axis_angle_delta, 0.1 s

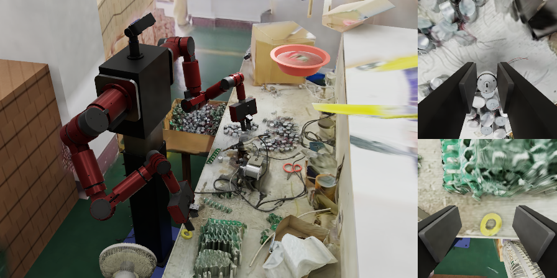R 406 -382 76, 37 7 -93, 16 -99 -1, 61. L 413 356 63, 23 -14 -96, -50 -86 0, 23. Camera 877 -1470 1276, -29 77 -56, 94 35 0

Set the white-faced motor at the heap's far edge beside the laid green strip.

right position: 0.0 0.0 0.0; gripper: 6.0
left position: -0.7 -1.8 -0.2; rotation: -0.33 0.28 0.90 1.7; gripper: 1.2
